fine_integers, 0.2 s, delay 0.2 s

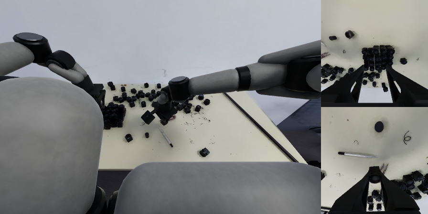R 403 43 66, 0 -1 -100, 78 63 0, 26. L 397 332 170, 0 0 -100, 0 100 0, 54. Base. Camera 64 62 510, 69 0 -72, 0 -100 0
40313,4290,6623,13502,28286,-99,2598,39715,33227,16987,34,-31385,53,5402,0,0,0

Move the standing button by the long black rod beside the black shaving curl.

40884,6686,6548,12736,28703,-64,2240,39716,33230,16986,56,-31388,45,5468,-25,-6,4
